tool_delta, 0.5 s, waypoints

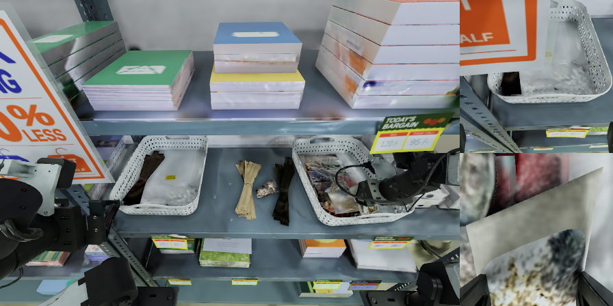R 400 508 359, -6 92 38, 100 4 4, 59. L -266 314 214, 4 55 83, 100 -1 -4, 97. Camera 550, -1 67 75, 100 2 0

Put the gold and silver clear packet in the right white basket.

R509501497500504500493 L500500500500499501501
